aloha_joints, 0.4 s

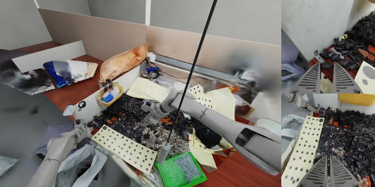R joints -20 -32 -51 -100 5 -58 45, 509 11 155, 17 47 -87, 94 -34 0, 5. L joints 56 16 -9 -79 -17 35 -1, 553 428 21, 65 12 -75, 19 -98 0, 39. Base. Camera 61 27 826, 75 -1 -66, 0 -100 1
[0.971, 0.286, -0.150, -1.384, -0.295, 0.608, -0.017, 0.33, -0.348, -0.559, -0.883, -1.750, 0.093, -1.007, 0.779, 0.04, 0.000, 0.000, 0.000]

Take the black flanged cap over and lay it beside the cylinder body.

[0.996, 0.286, -0.161, -1.456, -0.298, 0.637, -0.013, 0.34, -0.344, -0.558, -0.889, -1.749, 0.087, -1.008, 0.782, 0.00, 0.000, 0.000, 0.000]
